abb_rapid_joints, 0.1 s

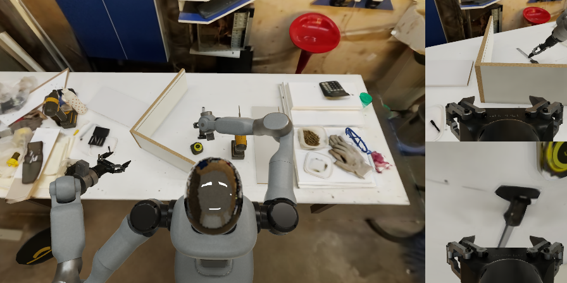R joints -156 -84 94 78 -39 11 -50, 619 70 31, 53 12 -84, -22 98 0, 102. L joints 142 -52 -113 -122 -52 34 53, 303 446 229, 74 -34 -58, -42 -91 0, 102. Camera -143 -5 1230, 47 2 -88, 2 -100 -1
T_ROB_R: MoveAbsJ [-156.0,-83.8,94.0,78.1,-39.2,11.3,-50.5], vmax, fine, tool0;
T_ROB_R: g_MoveTo 101.7;
T_ROB_L: MoveAbsJ [141.8,-52.0,-112.7,-122.3,-52.2,33.7,52.8], vmax, fine, tool0;
T_ROB_L: g_MoveTo 101.8;

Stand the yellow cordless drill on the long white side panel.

T_ROB_R: MoveAbsJ [-145.3,-75.7,98.2,89.7,-29.4,13.2,-59.1], vmax, fine, tool0;
T_ROB_R: g_MoveTo 101.8;
